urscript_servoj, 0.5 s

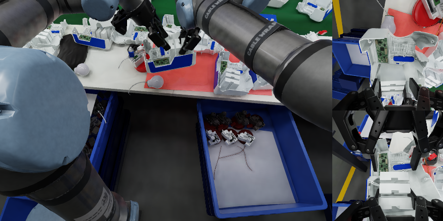R joints -59 -124 -75 -70 121 -72, 610 64 184, -24 45 -86, 96 25 -13, 59. L joints -83 -107 -93 -74 61 -100, 602 114 212, 0 -48 -88, 95 26 -15, 68. Camera 75 -10 755, 43 14 -89, 15 -99 -8
servoj([-1.0328, -2.1562, -1.3072, -1.2191, 2.1074, -1.2544]) # right
rq_move(83) # right
servoj([-1.4544, -1.8616, -1.6247, -1.2924, 1.0695, -1.7416]) # left
rq_move(58) # left

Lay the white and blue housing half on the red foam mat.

servoj([-1.0816, -2.0598, -1.6150, -0.7911, 2.0578, -0.7980]) # right
rq_move(198) # right
servoj([-1.4040, -1.8748, -1.4825, -1.3491, 1.3873, -2.1154]) # left
rq_move(22) # left
